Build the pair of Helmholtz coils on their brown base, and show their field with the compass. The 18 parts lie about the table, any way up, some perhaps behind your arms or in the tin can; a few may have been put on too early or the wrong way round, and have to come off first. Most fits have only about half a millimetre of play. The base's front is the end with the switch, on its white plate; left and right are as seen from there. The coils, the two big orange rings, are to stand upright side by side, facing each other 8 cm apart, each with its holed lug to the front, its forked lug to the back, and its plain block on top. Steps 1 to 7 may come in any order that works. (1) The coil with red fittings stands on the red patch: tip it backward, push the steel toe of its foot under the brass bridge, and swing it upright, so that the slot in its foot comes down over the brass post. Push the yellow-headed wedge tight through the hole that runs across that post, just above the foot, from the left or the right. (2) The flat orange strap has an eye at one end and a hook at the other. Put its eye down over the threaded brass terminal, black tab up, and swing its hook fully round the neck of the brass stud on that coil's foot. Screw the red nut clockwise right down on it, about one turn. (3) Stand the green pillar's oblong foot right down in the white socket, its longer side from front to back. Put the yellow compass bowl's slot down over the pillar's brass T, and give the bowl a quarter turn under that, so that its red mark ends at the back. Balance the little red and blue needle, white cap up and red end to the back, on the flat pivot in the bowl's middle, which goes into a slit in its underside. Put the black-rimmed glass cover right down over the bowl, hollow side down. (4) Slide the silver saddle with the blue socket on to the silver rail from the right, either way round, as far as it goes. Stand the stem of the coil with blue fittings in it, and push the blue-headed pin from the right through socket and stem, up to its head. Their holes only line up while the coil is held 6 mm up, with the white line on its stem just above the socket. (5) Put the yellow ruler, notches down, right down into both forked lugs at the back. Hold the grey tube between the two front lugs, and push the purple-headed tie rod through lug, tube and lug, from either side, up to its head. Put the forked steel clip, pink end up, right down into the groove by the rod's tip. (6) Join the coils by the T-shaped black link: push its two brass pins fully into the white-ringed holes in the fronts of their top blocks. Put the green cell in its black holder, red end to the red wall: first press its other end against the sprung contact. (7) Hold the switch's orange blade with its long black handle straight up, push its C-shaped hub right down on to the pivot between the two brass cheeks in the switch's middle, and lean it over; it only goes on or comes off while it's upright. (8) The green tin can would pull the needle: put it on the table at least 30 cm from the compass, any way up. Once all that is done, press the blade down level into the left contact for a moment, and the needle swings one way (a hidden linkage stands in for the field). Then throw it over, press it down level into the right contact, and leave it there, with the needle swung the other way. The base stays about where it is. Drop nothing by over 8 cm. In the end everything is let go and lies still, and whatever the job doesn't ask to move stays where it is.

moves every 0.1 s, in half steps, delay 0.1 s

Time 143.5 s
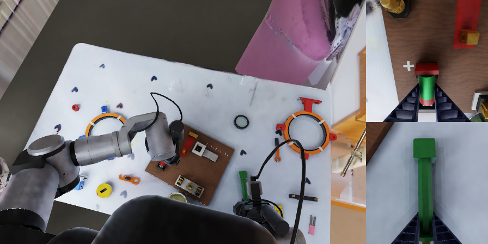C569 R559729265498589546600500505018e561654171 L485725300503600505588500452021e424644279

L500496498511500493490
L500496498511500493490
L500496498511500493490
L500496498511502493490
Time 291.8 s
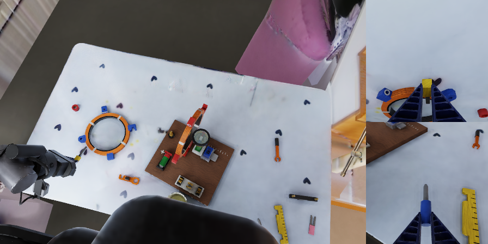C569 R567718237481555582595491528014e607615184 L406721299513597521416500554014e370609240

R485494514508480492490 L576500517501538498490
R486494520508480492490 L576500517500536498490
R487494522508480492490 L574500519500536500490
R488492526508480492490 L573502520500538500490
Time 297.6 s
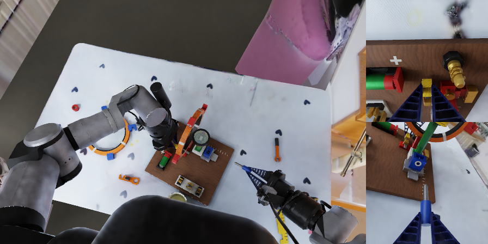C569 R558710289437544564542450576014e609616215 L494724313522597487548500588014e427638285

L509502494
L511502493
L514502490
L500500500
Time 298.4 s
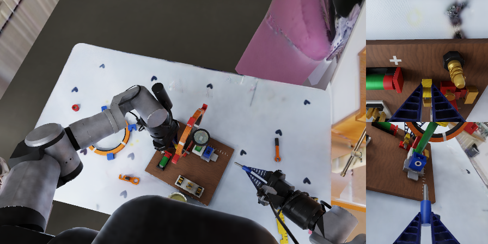C569 R558710289437544564542450576014e609616215 L494724313521597488548500588014e428638285

hold
L502500500500500500514
L502500500500500500514
L502500500500500500512
hold
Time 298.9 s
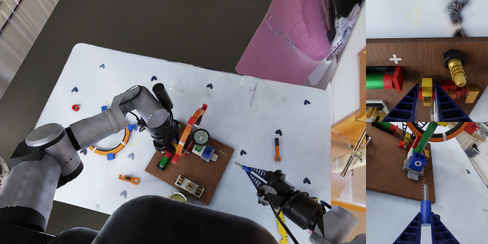C569 R558710289437544564542450576014e609616215 L495724313521597488548501588026e428638285

hold
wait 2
L493472504
L487442505500502500500
L473444506501516498500
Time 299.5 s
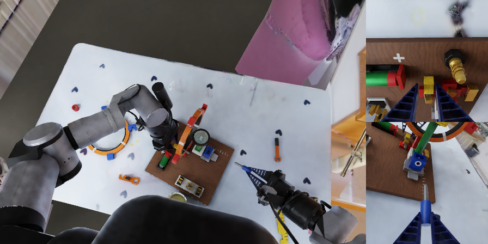C569 R558710289437544564542450576014e609616215 L493719313521597487548501588027e425636286

L459462500501526498500
L444484497500532500500
L443494495498538500500
L441500493498536500500
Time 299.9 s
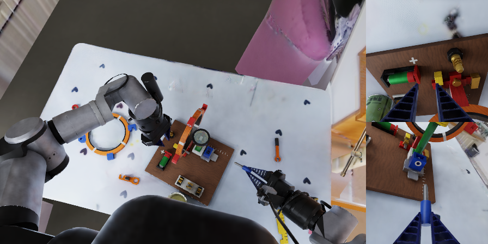C569 R558710289437544564542450576014e609616215 L483714312518597483568500573027e419632287

L441502495500536500500
L445502493500536500500
L450502489498536500500
L454502488498538500500
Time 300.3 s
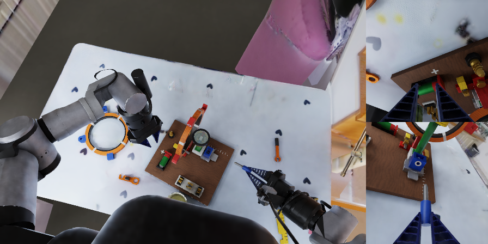C569 R558710289437544564542450576014e609616215 L472714311513597479585500552027e416630287

L458500489500538500500
L465498490500536500500
L470500487498538500500
L478500485498538500500
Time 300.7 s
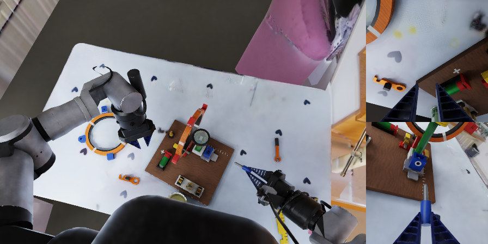C569 R558710289437544564542450576014e609616215 L465715309506597475596501527027e414629287

L480500484500538500500
L480498484500538500500
L480498484500538500500
L480500486500538500500
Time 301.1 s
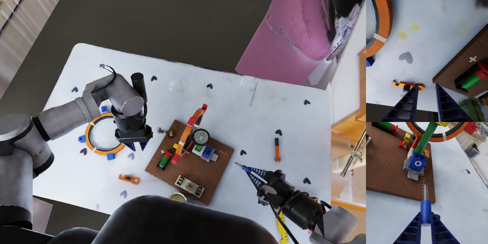C569 R558710289437544564542450576014e609616215 L461714306499597474600500500027e414628287

L480500484500540500500
L480500486500538500500
L480498486500538500500
L480498484500538502500
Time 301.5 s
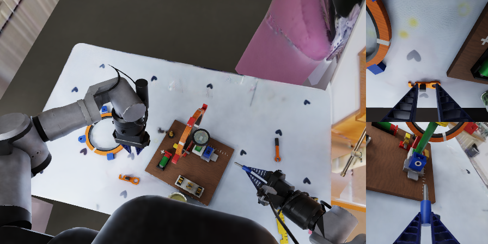C569 R558710289437544564542450576014e609616215 L456715303492597475596500472027e413627287

L480500484500540500500
L482500484500540500500
L480500484500538500500
L479500482500540500500e491484504
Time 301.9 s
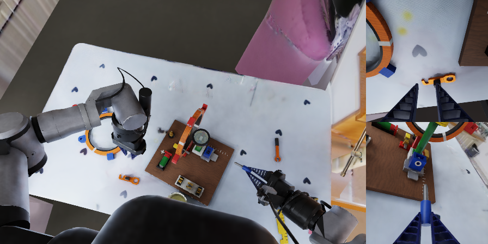C569 R558710289437544564542450576014e609616215 L453714300486597479584501446027e411626287

L478500485500538500500e491482504
L482498484498538500500
L482498486500540500500
L482500484500540500500
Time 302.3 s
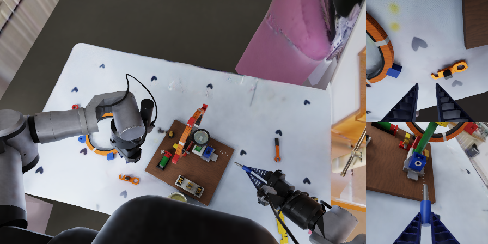C569 R558710289437544564542450576014e609616215 L448714297480597484566501425027e409624287

L484500483500538500500
L490500482498538500500
L491500481498540500500
L495500481500540500500
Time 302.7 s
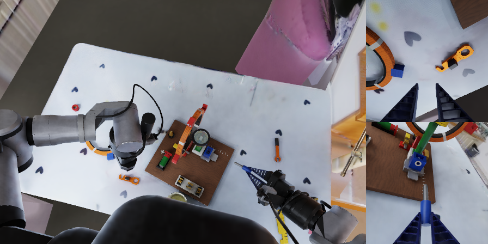C569 R558710289437544564542450576014e609616215 L446715294476597489543501410027e408623287

L499500478500540500500
L505500476498540500500
L507500478498538500500e508490508
L513500476500540498500e513492509
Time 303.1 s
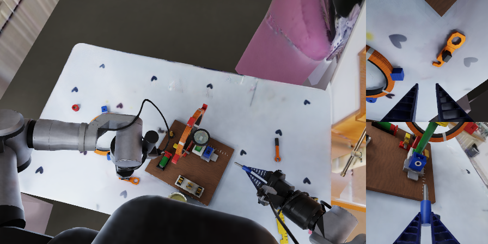C569 R558710289437544564542450576014e609616215 L446715290474596496517500401027e409623288

L515500476500540498500
L519500475498536500500
L516500482498528500500
L513500487500522500500
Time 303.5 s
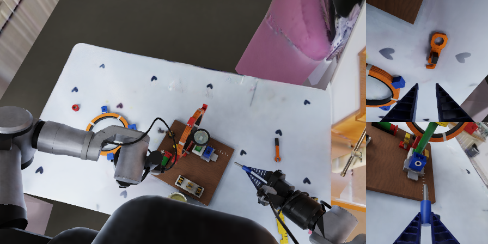C569 R558710289437544564542450576014e609616215 L450715286474597502492500400027e411623289

L508500490500516500500
L507500488500514500500
L508500490500514500500e514490509
L510500489498514500500e517488510
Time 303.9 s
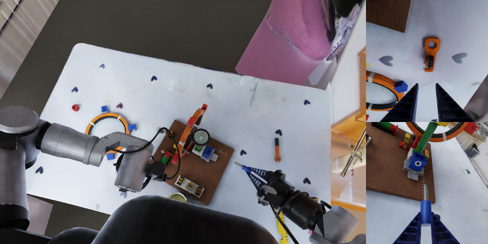C569 R558710289437544564542450576014e609616215 L451715284474596505481500402027e414623290

L508500492500514500500
L506500490500512500500
L503500493498506500500
hold
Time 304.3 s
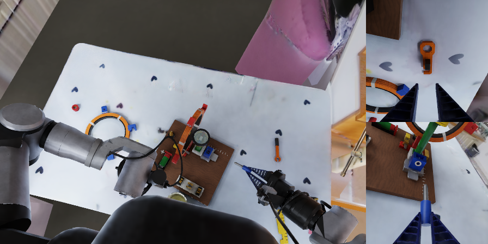C569 R558710289437544564542450576014e609616215 L452715282474596507475500403027e416622291

hold
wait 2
L496522501
L492538502
L489536498
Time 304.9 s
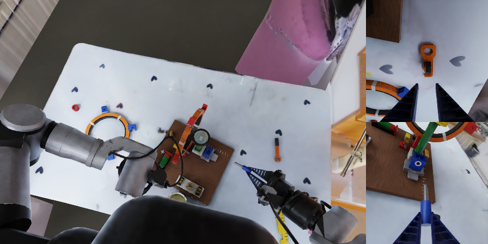C569 R558710289437544564542450576015e609616215 L452719283475597506475500403027e416624290

L492528500
L494526499
L492526500
L494522499
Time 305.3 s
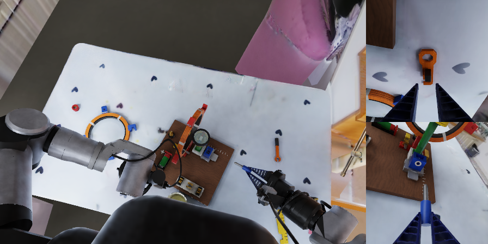C569 R558710289437544564542450576015e609616215 L451724283475597506475500403027e416626289

L496512499
L498508499
L498510499
L496514499
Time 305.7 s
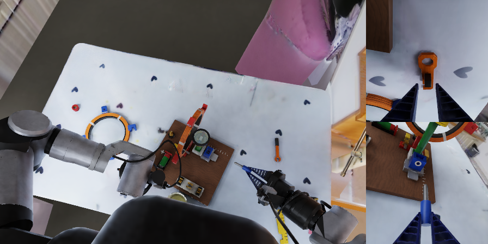C569 R558710289437544564542450576015e609616215 L451726283475597506475500403027e416627288

L496514499
L496512499
L496510499
L498506499500500500473
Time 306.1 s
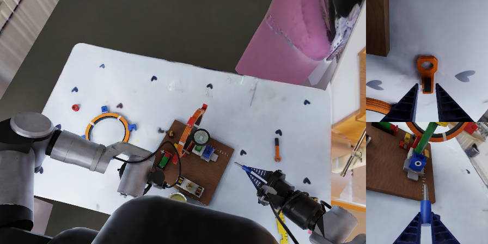C569 R558710289437544564542450576015e609616215 L450728283475597506475500403027e416628288

L498502499500500500473
L498500499500500500486
L500500498500500500491
L500500498500500500491
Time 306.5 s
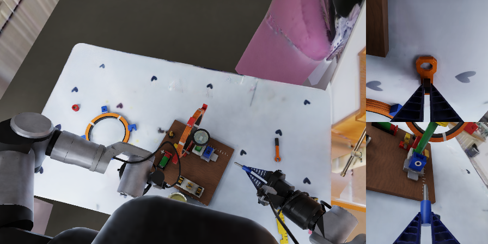C569 R558710289437544564542450576015e609616215 L450728283475597506475500403009e415627288

L500500498500500500491
L500500498
L500500498
L498502500
L498502500
L499466502502496500491
L499430504501492498491
L505436513503480495491
L506460517505468495491
L503472520507462494491
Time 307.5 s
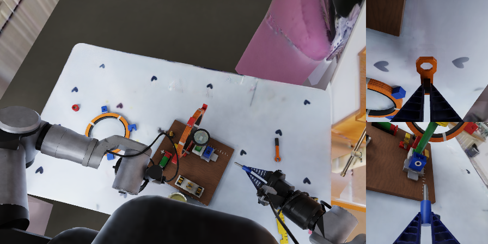C569 R558710289437544564542450576015e609616215 L450718284476597504489502401009e412623289

L503476522507462494491
L502478518505462495491
L503478520505462495491
L503478520505462495491
